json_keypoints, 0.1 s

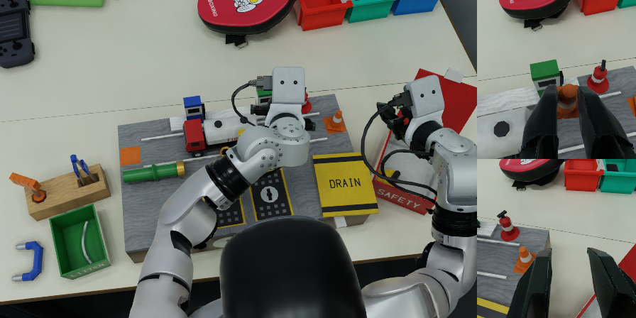R 363 -274 190, 89 18 -42, 20 -98 0, 28. L 398 -83 189, 85 -12 -52, -16 -99 -3, 14. Camera -55 55 849, 46 -7 -88, -14 -99 0
{"right": {"points": [256.1, -295.2, 240.0, 358.2, -249.9, 190.0, 367.8, -297.2, 190.1]}, "left": {"points": [296.1, -69.4, 251.3, 395.2, -100.4, 188.7, 400.5, -66.5, 189.8]}}

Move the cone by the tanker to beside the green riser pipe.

{"right": {"points": [256.2, -295.3, 239.9, 358.2, -249.5, 189.8, 368.0, -297.9, 189.9]}, "left": {"points": [285.5, -33.9, 271.3, 390.4, -59.5, 218.0, 393.7, -39.8, 218.7]}}
